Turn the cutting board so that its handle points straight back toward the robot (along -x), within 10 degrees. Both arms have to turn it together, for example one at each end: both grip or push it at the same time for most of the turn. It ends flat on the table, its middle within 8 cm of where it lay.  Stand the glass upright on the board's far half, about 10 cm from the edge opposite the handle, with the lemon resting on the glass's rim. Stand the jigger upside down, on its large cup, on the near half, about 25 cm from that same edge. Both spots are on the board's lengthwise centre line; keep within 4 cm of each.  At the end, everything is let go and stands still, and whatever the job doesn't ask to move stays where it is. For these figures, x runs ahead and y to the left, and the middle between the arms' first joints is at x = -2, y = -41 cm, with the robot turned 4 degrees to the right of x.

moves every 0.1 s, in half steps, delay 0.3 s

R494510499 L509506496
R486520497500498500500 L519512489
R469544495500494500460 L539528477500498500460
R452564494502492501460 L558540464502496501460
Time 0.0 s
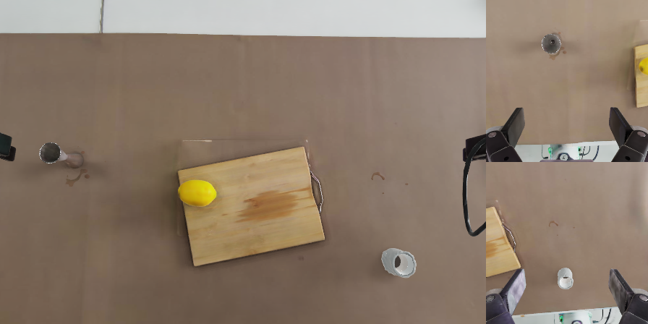C582 R596632269503600500600497491088e599578150 L399630269502600492600498498088e397580157

R452562494502492501460 L559538463504494500460
R447568489502492501460 L567540451504494500460
R445568484502492501461 L571540444506494501460
R442572482503492504472 L575542439507494499460
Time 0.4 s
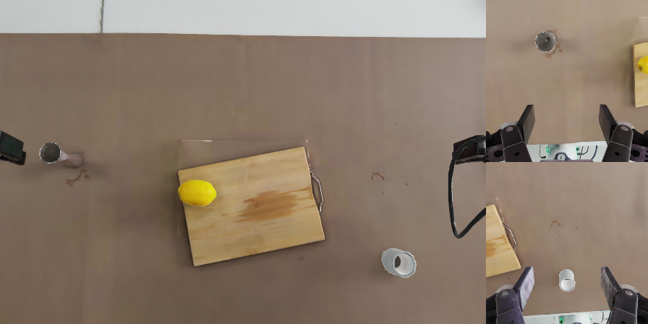C582 R593638269503600499600497494066e599578150 L404634268502600491600498498063e397580156

R453556483503494504481 L560534447505494498470
R451558482503496504500 L560536447505494498486
R449558481503496504500 L562538448505494498495
R440566481503494504500 L570544446505492498500
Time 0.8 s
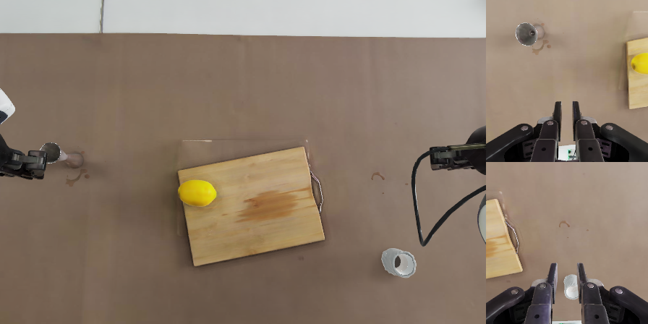C582 R586649268503600498600497500022e598578150 L413640263501600491600499500010e399578150

R449554481503496504500 L559536454505494498500
R446558482503494504500 L561538450507494499500
R445562484503494504500 L563538451507494499500
R440570485502494505500 L570542446507492499500
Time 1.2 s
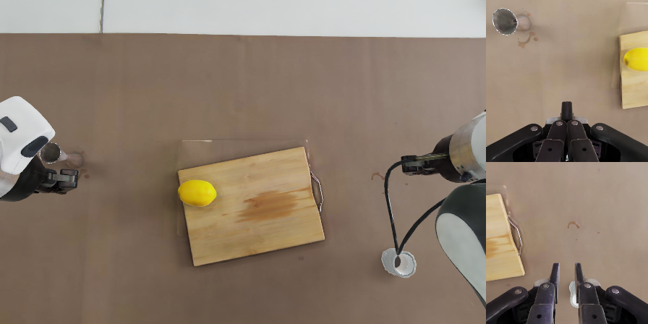C582 R579659267503600499600497504019e597578150 L422646257501600492600500502000e401578145

R450558488502496505500 L557534453505494498500
R446562491502496505500 L560534452506494496500
R444566492502496505500 L561536450506494496500
R437574493502494505500 L569542447506492496500
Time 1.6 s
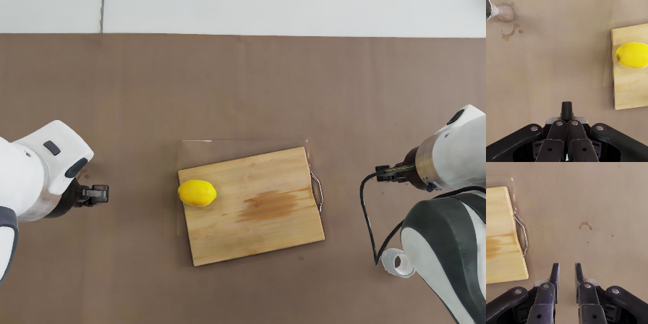C582 R572668265503600499600497508019e596578150 L431653252500600493600500504000e402577140

R445562493500496504500 L557532453505494498500
R445566493500496504500 L558534451505494498500
R445568494500496504500 L560534452505494498500
R438576494500494504500 L568540449506494496500
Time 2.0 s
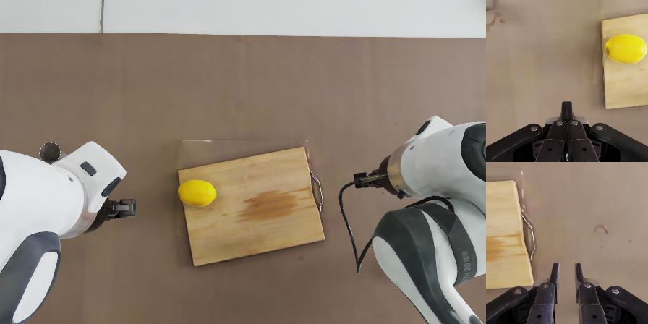C582 R565677263503600500599497512019e595578152 L440659246500600493600500506000e403577137

R447562494500496504500 L557532455505494498500
R454562494501496503500 L557534453505494498500
R459562497501496503500 L560534452505492498500
R459568497 L566540448506492496500
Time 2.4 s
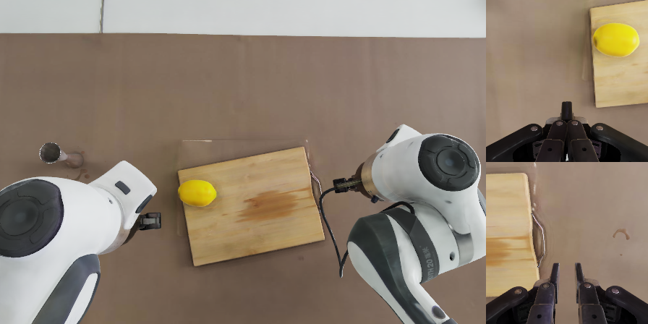C582 R558687262502600500599498516019e593579155 L449665241500600494600501507000e404577135

R465556498 L554532455506494496500
R473556500502498501500 L557534455505494498500
R481552502 L559534454505494498500
R487554503 L567538451505494498500
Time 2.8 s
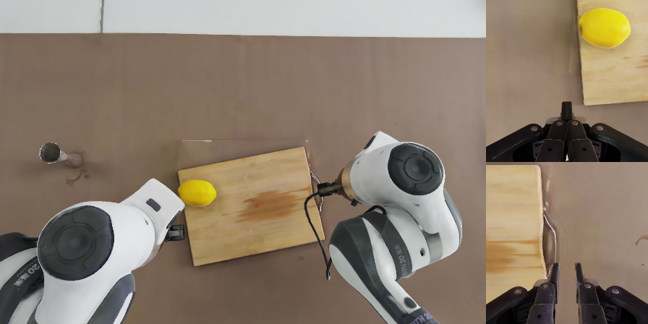C582 R553696261501600499598500519019e591581159 L458672236500600495600501509000e405577134

R492544503 L556532459506494496500
R494536504 L559536458504494497500
R494530504 L564542458504494497500
R496526504 L572548456502494496500
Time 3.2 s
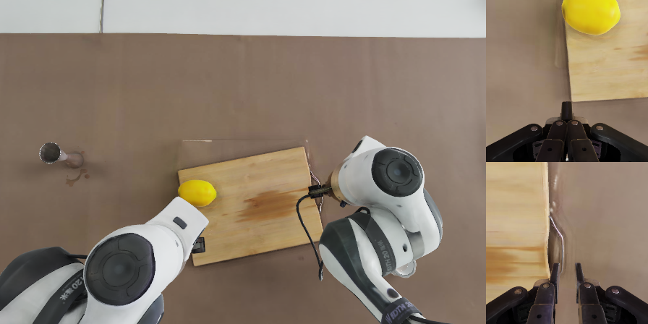C582 R550704261500600499598501520019e590582163 L466677230499600496599501511000e406577134

R496520503 L564542463502494496500
R496514503 L565546464502494496500
R496510503 L569548465502494496500
R496506503 L575554462501494498500
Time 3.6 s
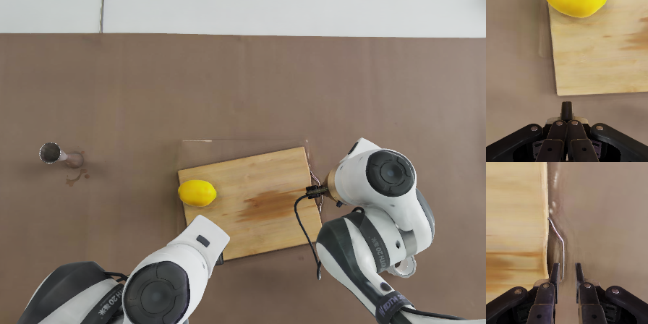C582 R550708261499600499598501520019e590583165 L474682224499600498599501513000e407577133

R496506503 L564546467
R496506503 L563548469
R497504501 L564552472503496499500
L569556470504496500500
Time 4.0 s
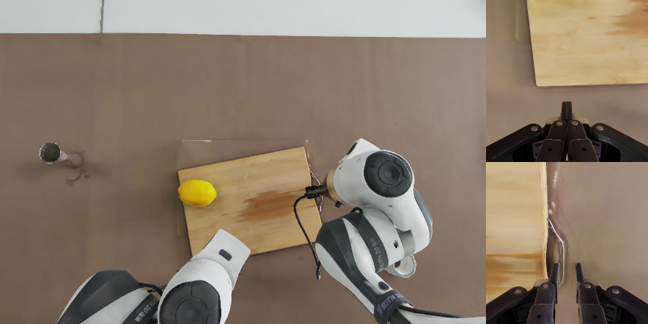C582 R550709261500600499598500520019e590584166 L483688218500600498599500516000e409578136

L569570470
L562576475504496502500
L547564483
L531562496
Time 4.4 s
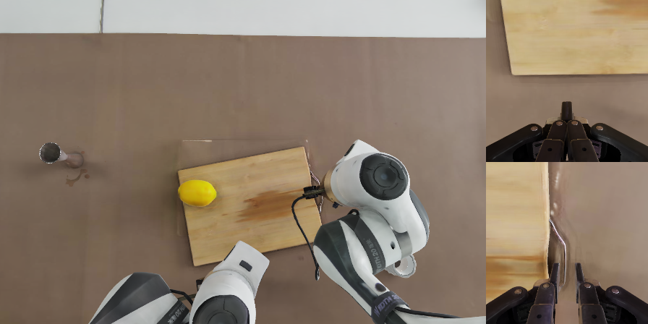C582 R549709261500600500598500520019e589584166 L492695213500600499598500518000e411578141

L521556504
L513550509
L512542508
L509536509
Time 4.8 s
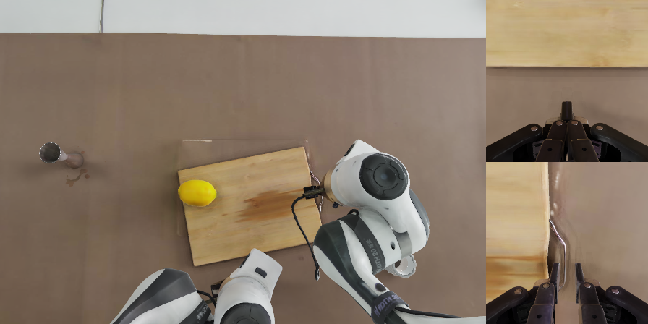C582 R549709261500600500598500520019e589584166 L497704210499600499598501519000e414580149

L507532508
L507528508
L505526507
L505526507
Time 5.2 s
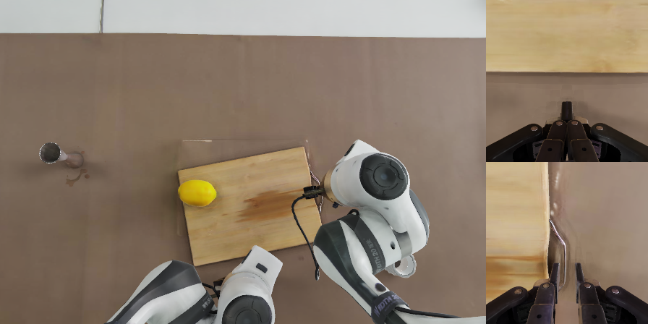C582 R549709261500600500598500520019e589584166 L498710210499600499598501519000e415582154

L506522505
L506520505
L506520505
L504516504
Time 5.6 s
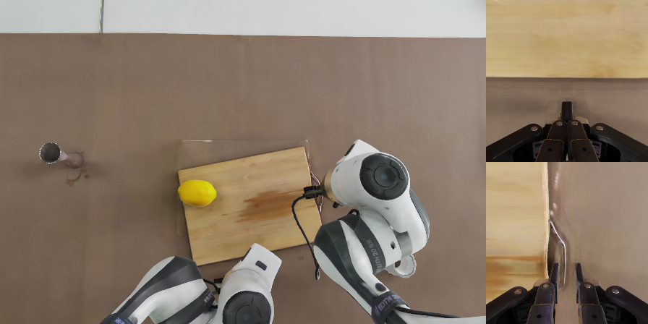C582 R549709261500600500598500520019e589584166 L498713211499600499598501520000e415582156

L505514503
L505510503
L505510503
L505508503
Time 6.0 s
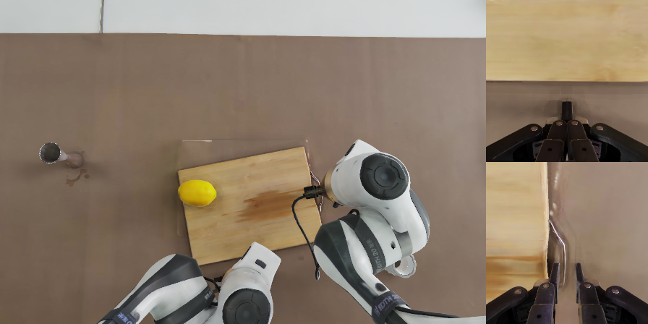C582 R549709261500600500598500520019e589584166 L498714211499600498598501520000e415583158

L505508503
L505508503
L504508500
L502508501
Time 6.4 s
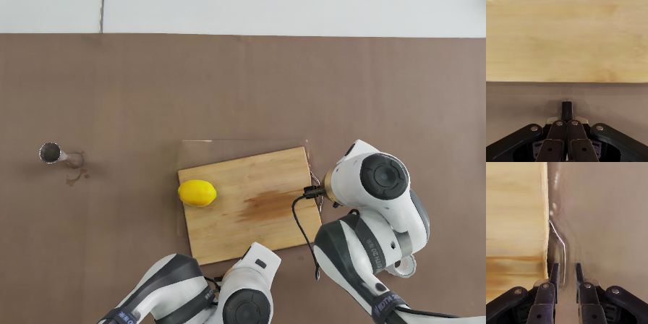C582 R549709261500600500598500520019e589584166 L498714211499600499598501520000e416583158

L502508501
L502508501
L502508501
L502508501
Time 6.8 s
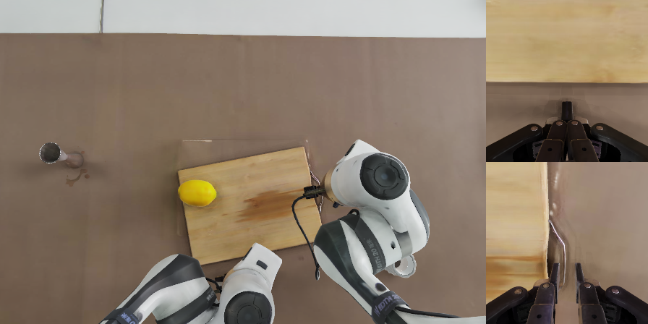C582 R549709261500600500598500520019e589584166 L498714211499600500598501520000e416583158

L502508501
L501508498
L501508498
L501508498
R502502501 L501506498
R502504501 L501504498
R499508502 L501498498
R498514504 L501492498
R498520504 L500486500
R496528504 L500480500
R494532504 L501478503
R492532503 L500476504
R490528502 L499478506
R488526501 L497480510
R488522501 L496484512
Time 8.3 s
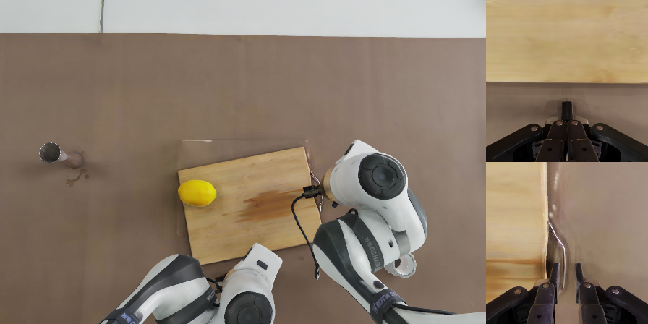C582 R549711261500600500598500520019e589584167 L499714211499600501598501520000e416583158

R489520499 L495488515
R493518501 L497490514
R496518500 L499492515
R496518500 L500492513
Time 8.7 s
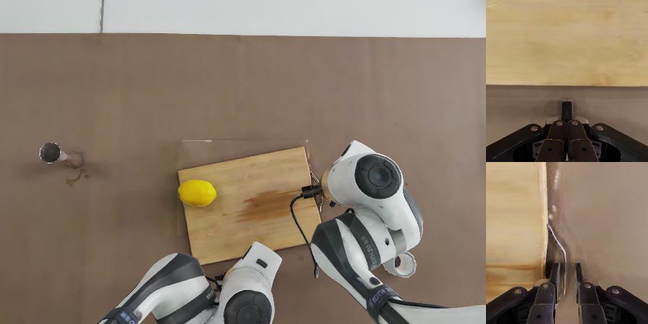C582 R549714262500600500598499520019e589585169 L498714212500600501598500520000e416583158

R496518500 L503492513
R496516500499502502480 L504492511
R494514499499502502480 L504492509
R494512499499500502481 L504492509
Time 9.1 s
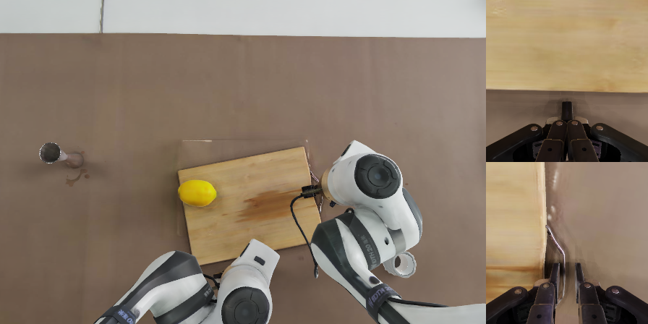C582 R549714262501600500598499520019e589585169 L497714214499600501598500521000e416583158

R496512498499500502495 L504492509
R499510497 L504494506
R499510497 L500496504
R499510497
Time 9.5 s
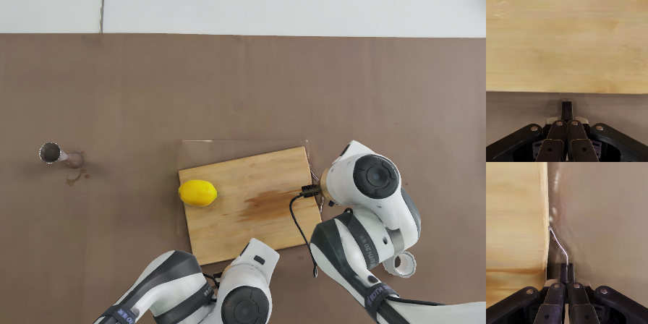C582 R549715262500600501598500520003e589586170 L498714214500600501598500521000e416583158

R499510497
R499510497
R499510497
R499510497
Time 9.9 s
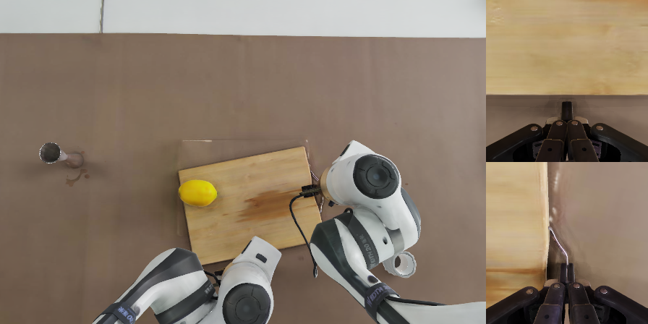C582 R549715262500600501598500520003e589586170 L498713215500600501598500519000e416583159

R499510497 L502498496
R499510497 L502498496
R499510497 L502498496
R499510497
R499510497
R499510497
R499510497
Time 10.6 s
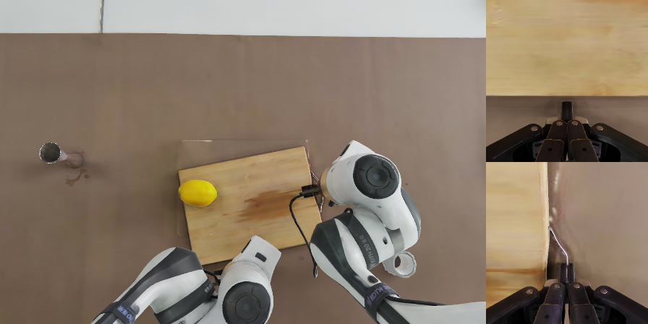C582 R549715262500600501598500520003e589586170 L498714215499600500598501519000e416583159

R499510497
R499510497
R499510497
R499510497
R499510497
R499510497
R499504497
R499500497
R497482496
R498466495
R496446494 L499500502
R497428492 L498500504
R497420487497502501497 L495498511500502500500
R497418483497504501497 L492496516500504500500
R498428472499510502497 L484494523500512500500
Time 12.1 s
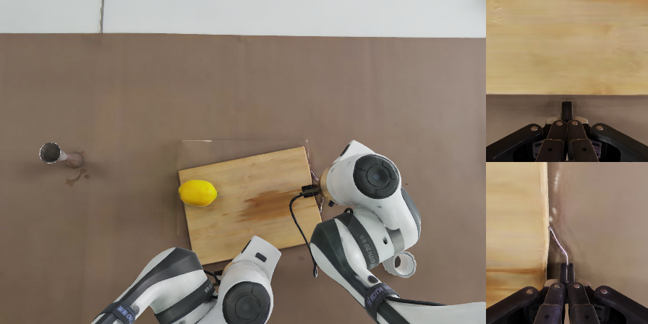C582 R549715262500600501598500520003e589585169 L498713215500600500598500520000e416583159

R499442462499516502497 L478492527500518500500
R501454445499528502497 L469492529500526500500
R504460430498536504497 L461490532500534500500
R503462414500542504497 L455490536501540498500
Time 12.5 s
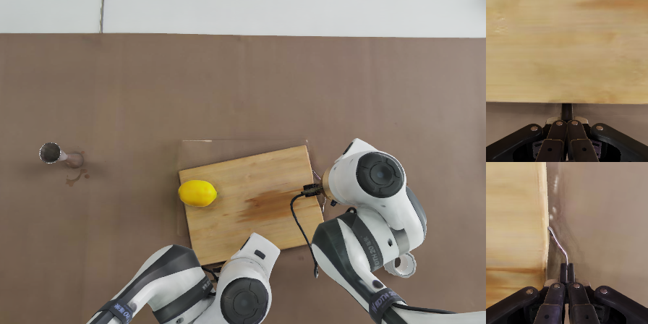C582 R549710262501600500598499518003e589584167 L497713217500600500599500517000e415583159

R501460404501546503497 L452490538503544499500
R497460400503548504497 L450490537504548500500
R491460397503548504497 L448490536507548499500
R485462396503548504497 L449492535507548499500
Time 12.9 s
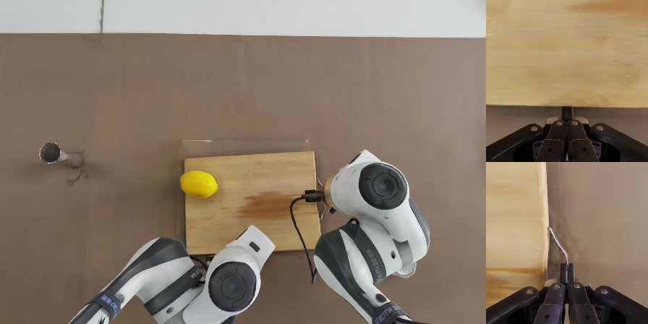C582 R550710255501600499600499501003e590582163 L493713221500600497600500500000e414583160

R482464397503548504497 L450496537507548499500
R476466401503546504497 L452498541507548499500
R474466404503546504497 L458500544508550497500
R471466407503546504497 L462498548508550497500
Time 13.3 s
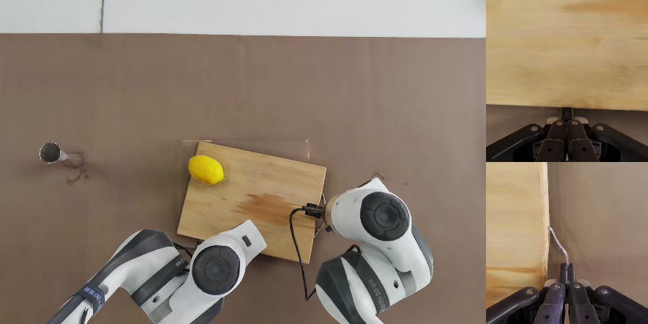C582 R549709244501600499597499475003e591579154 L486713225499600497597500476000e412583161

R466466411503548504497 L465498552508550497500
R460468415504548502497 L469498556508550497500
R458468418504548502497 L474500561508550497500
R454470423504548502497 L481500564508550497500
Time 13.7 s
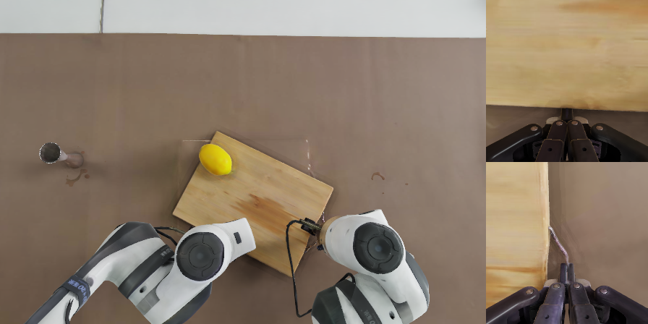C582 R545709233501600499588498452003e591578147 L480714230499600496588499453000e411583161

R453470429505548503497 L487500570508550497500
R450474435505548503497 L493504572505552498500
R447476437504548504497 L498506575505552498500
R444478443504546504497 L502510575504552500500
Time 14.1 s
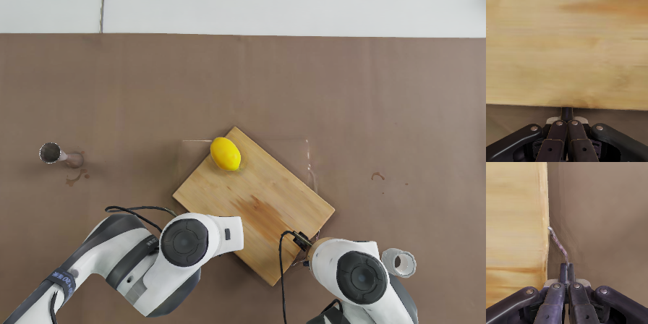C582 R539709223502600498573498432003e591577141 L475713235500600497574498433000e409583162

R439480447504546504497 L507510575504552500500
R437478452504546502497 L513512576503552499500
R432478457504548502497 L515512577503552499500
R427478463503546504497 L518512576503552499500
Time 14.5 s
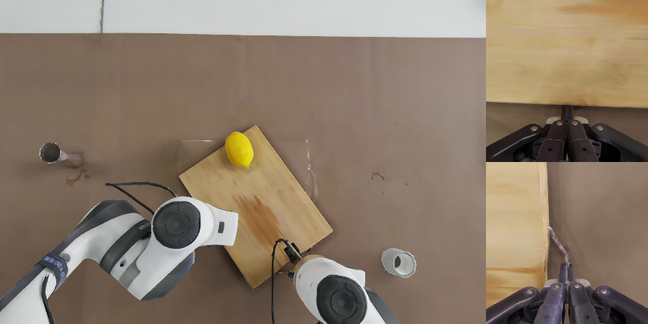C582 R531710215501600498554498416003e590577138 L473712243500600498555499417000e408585166

R422478472503546504497 L518512576503550499500
R422478481503542504497 L516512571503548499500
R423480488500540504497 L513512567504544500500
R433484495501532503497 L508510555504536500500
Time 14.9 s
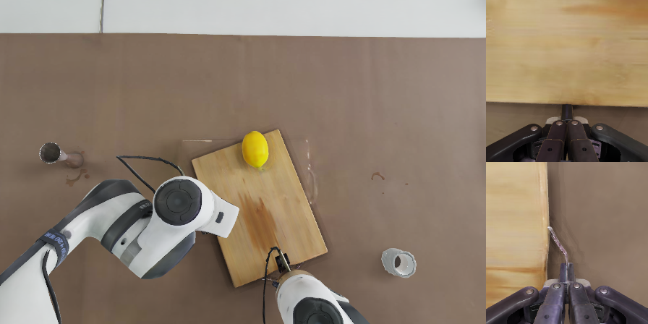C582 R524710209502600500531499405003e588577137 L474712251500600498533498405000e407588172

R445490502501524503497 L503508547504530500500
R460498504502516501497 L496500534504522500500
R472506506502510501497 L492494525504516500500
R481502506 L493494519504510502500
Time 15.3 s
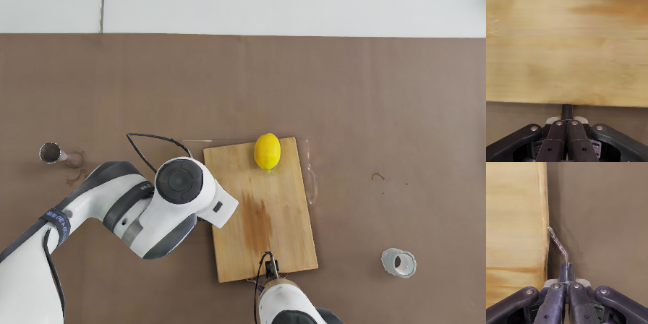C582 R515710206500600500511500401003e587577139 L474712258500600498514498401000e406591178

R488504505 L489494512504506502500
R490504506 L487492509503504504500
R493504505 L486490506
R495500506 L486492506503504504500
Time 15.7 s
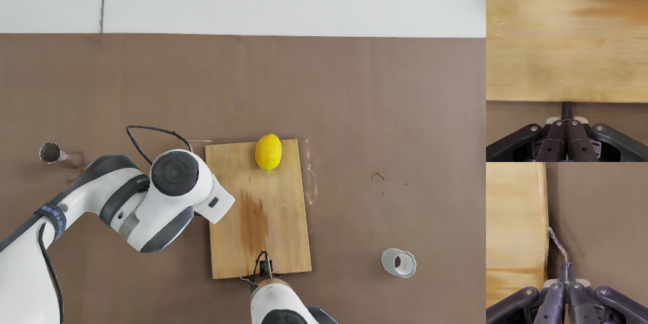C582 R512712205500600500506500400003e585578143 L474711261501600499507498400000e405591179

R495502506 L487490504504504502500
R496502507 L485488504504504502500
R496500507 L486488502
R496498507 L488490501
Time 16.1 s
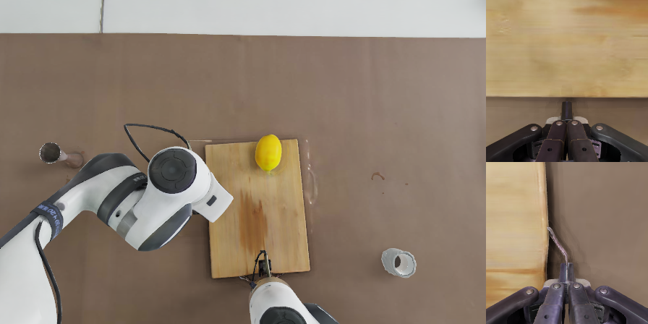C582 R511714205499600499506499400003e584578145 L473710262501600498507498400000e405591179

R496498507 L489490499
R496498507 L490492497
R496498507 L490492497
R496498507 L489492499
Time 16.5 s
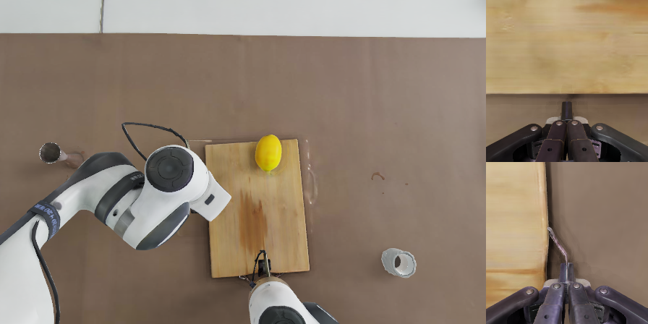C582 R511715205500600499506499400003e584579146 L472710262501600498507498400000e405591179

R496498507 L490494497
R496498507 L490496497
R496498507 L493500496
R496498507 L496502496
R496498507 L496504498
R497498505
